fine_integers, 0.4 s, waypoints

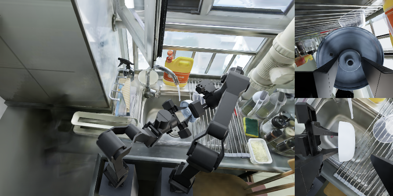R 289 -204 212, 21 27 -94, 59 -80 -9, 86. L 299 -163 132, 63 -75 -19, 76 56 33, 36. Camera -122 0 875, 55 4 -84, 9 -100 1
28855,-20417,21166,-27743,-8944,-4298,8589,29902,-16301,13235,10118,14576,-3847,3608

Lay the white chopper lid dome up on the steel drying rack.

30586,-18627,16112,-27434,-8980,-4062,7293,29899,-16298,13257,10116,14575,-3847,2351
